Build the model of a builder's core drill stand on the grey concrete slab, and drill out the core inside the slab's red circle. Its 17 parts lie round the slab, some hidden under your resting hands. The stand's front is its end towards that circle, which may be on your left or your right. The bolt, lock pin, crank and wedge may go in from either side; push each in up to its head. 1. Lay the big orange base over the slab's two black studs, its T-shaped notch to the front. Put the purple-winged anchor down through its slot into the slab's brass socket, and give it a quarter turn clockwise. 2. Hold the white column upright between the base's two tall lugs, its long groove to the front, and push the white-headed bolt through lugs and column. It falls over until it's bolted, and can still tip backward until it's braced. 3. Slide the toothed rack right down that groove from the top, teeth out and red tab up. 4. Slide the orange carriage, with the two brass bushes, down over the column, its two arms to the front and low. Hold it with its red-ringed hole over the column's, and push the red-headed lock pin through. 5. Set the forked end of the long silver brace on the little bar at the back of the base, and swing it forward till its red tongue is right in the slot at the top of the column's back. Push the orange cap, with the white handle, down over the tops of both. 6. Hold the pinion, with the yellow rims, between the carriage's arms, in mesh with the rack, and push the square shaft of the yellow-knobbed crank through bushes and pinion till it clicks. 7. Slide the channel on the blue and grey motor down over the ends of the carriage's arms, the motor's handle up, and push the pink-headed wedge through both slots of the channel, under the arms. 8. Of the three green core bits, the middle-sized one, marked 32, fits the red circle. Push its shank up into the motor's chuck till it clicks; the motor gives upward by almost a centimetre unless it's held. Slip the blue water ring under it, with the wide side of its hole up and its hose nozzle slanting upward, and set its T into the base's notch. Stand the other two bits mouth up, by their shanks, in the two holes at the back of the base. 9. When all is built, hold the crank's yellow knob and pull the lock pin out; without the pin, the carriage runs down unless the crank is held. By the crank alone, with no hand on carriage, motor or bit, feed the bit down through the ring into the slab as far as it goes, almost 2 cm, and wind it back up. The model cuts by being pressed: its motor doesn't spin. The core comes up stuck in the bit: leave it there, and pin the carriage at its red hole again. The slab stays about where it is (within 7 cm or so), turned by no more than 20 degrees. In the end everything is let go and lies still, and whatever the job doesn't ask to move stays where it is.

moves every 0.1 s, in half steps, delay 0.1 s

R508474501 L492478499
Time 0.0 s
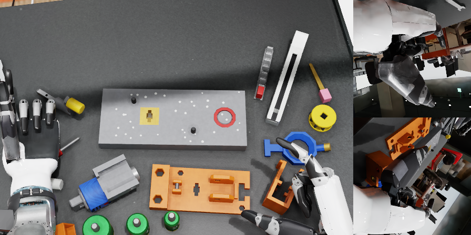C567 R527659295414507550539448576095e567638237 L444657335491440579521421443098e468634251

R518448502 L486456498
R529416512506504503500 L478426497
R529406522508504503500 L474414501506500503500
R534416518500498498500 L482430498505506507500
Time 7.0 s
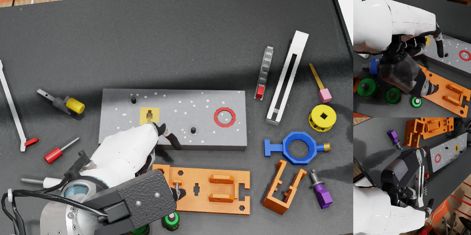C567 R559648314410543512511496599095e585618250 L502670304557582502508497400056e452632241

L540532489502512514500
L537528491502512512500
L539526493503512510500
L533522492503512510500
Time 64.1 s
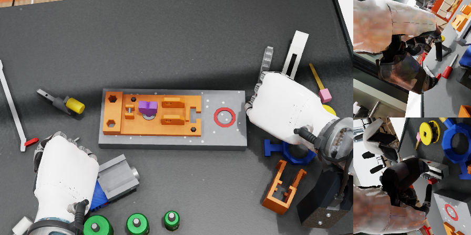C567 R542682328517582554407495536031e575618264 L454677307449578536451509413035e441621238

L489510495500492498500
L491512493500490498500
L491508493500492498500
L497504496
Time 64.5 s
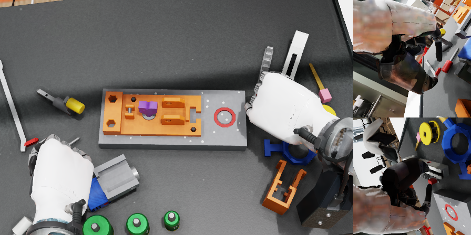C567 R542682328517582554407495536031e575618264 L452679307448579534456509411035e441622238

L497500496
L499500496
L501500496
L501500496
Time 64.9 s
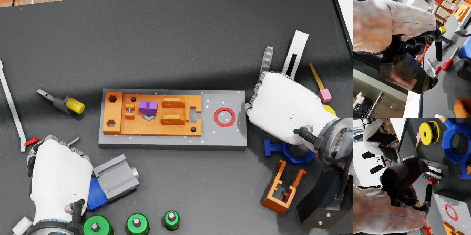C567 R542682328517582554407495536031e575618264 L452679306448579533457509410035e442622237

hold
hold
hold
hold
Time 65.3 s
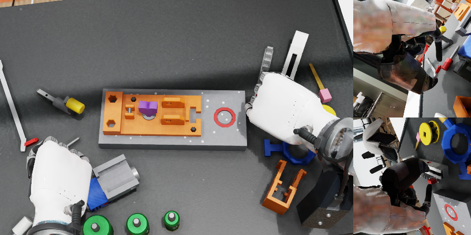C567 R542682328517582554407495536031e575618264 L452679306448578533457510410035e441623237

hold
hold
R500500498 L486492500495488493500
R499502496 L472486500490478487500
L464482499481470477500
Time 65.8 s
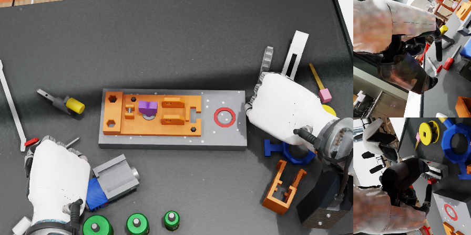C567 R541682327516582554407495535031e575618264 L449678306448580529463509408035e441621237

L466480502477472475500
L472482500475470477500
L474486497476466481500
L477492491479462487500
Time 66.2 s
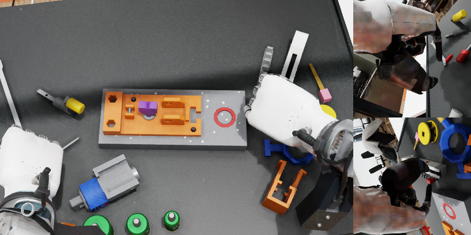C567 R541682327517582554407495536031e575618264 L443675305455589508481499402035e439617240

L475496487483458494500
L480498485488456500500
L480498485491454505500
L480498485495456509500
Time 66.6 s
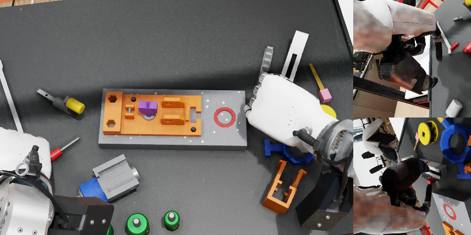C567 R542682327517582554407495536031e575618264 L440675302458590488509491401035e443619245

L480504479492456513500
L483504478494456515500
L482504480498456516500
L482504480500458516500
